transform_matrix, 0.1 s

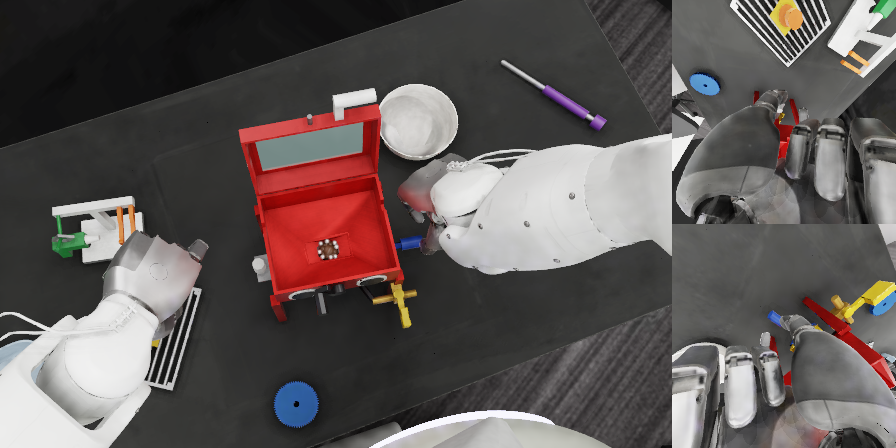R 438 -163 84, -20 -7 -98, -96 20 18, 28, tips -51 -76 198, -46 -109 197, -24 -75 100, -4 -78 94, 14 -85 84. L 473 165 162, 27 8 -96, 82 -54 19, 32, tips -47 76 198, -46 118 198, -22 76 100, -2 78 94, 15 87 84. Camera 225 53 964, 29 -11 -95, -37 -93 0
right matrix: -0.188 -0.962 -0.198 0.438 -0.977 0.205 -0.066 -0.163 0.104 0.181 -0.978 0.084; gripper: 0.028; thumb: -0.051 -0.076 0.198; index: -0.046 -0.109 0.197; middle: -0.024 -0.075 0.100; ring: -0.004 -0.078 0.094; little: 0.014 -0.085 0.084
left matrix: 0.501 0.822 0.271 0.473 0.839 -0.538 0.081 0.165 0.212 0.186 -0.959 0.162; gripper: 0.032; thumb: -0.047 0.076 0.198; index: -0.046 0.118 0.198; middle: -0.022 0.076 0.100; ring: -0.002 0.078 0.094; little: 0.015 0.087 0.084

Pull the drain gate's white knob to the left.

right matrix: -0.189 -0.962 -0.198 0.438 -0.977 0.205 -0.066 -0.163 0.104 0.181 -0.978 0.084; gripper: 0.030; thumb: -0.051 -0.077 0.198; index: -0.046 -0.108 0.197
left matrix: 0.471 0.870 0.146 0.467 0.882 -0.467 -0.063 0.143 0.013 0.158 -0.987 0.139; gripper: 0.035; thumb: -0.047 0.077 0.198
